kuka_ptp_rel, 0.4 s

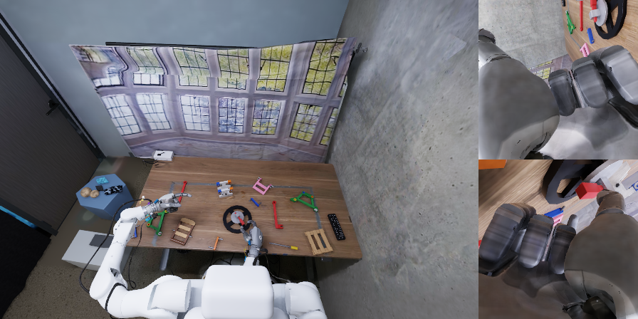R joints -82 -17 -39 -117 -23 -29 -46, 424 -39 70, 64 52 -56, -62 78 2, 40, tips -55 -145 233, -52 -193 233, -23 -147 130, -4 -151 127, 16 -156 123. L joints 63 67 0 -81 -61 -1 -57, 451 301 280, -34 -94 -3, 79 -27 -56, 96, tips -80 114 222, -84 228 219, -30 149 127, -9 149 125, 11 154 120. Camera -87 5 1293, 65 0 -76, 2 -100 1

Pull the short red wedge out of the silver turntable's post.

R: PTP_REL {A1 0.91, A2 0.05, A3 0.14, A4 2.15, A5 -0.81, A6 1.69, A7 0.26}
R: GRIP(39.3)
